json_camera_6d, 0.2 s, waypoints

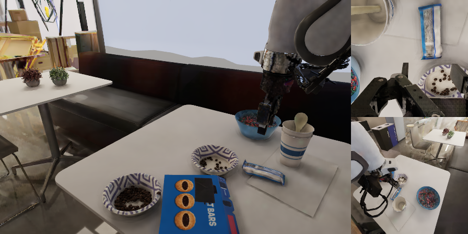R 258 27 640, -1 87 50, -60 39 -70, 61. Camera 445, -1 -91 -41
{"arm": {"position": [0.258, 0.027, 0.640], "rotation": [0.800, 0.306, -0.516, -0.600, 0.395, -0.696], "gripper": 0.061}}

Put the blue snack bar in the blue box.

{"arm": {"position": [0.243, 0.075, 0.655], "rotation": [0.890, 0.182, -0.417, -0.455, 0.369, -0.810], "gripper": 0.060}}
